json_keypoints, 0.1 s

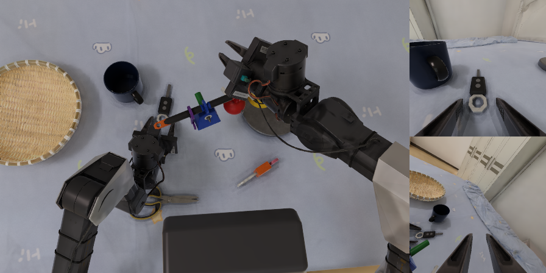R 494 -37 321, 76 46 -45, 64 -49 59, 23. L 450 122 17, 84 -21 -50, -24 -97 -1, 52. Camera 168 32 1002, 23 -2 -97, -8 -100 0
{"right": {"points": [401.9, -92.5, 375.4, 479.8, -26.5, 308.9, 507.3, -47.4, 334.1]}, "left": {"points": [349.2, 146.7, 77.2, 441.6, 87.3, 17.0, 458.9, 156.7, 17.7]}}

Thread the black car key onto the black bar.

{"right": {"points": [401.9, -92.5, 375.4, 479.7, -26.4, 308.8, 507.3, -47.4, 334.1]}, "left": {"points": [355.2, 147.1, 70.7, 447.5, 87.9, 10.2, 464.8, 157.6, 11.1]}}
